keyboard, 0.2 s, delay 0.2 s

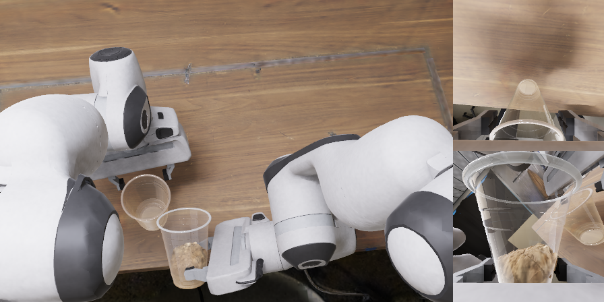R -58 1004 257, -97 21 -12, 7 71 70, 70. L -163 1025 425, 10 90 -41, 97 0 23, 78. Camera 1145, 0 90 43, 100 0 0

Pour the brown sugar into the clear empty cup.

R> a11 r3 s3 k2 q1 x1
